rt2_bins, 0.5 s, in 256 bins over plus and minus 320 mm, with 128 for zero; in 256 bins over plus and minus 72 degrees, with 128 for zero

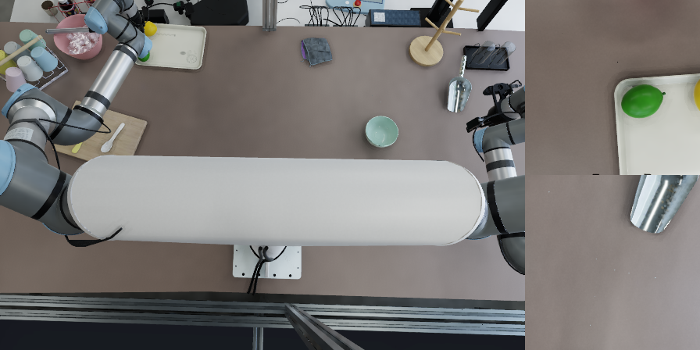R 411 -787 193, 2 6 -100, 20 -98 -6, 87. L 774 514 201, 0 0 -100, 99 -16 0, 41. Camera -163 19 1561, 27 0 -96, 1 -100 0

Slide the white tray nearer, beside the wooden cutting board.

0 128 128 128 128 128 128 1 129 127 128 128 128 128 151
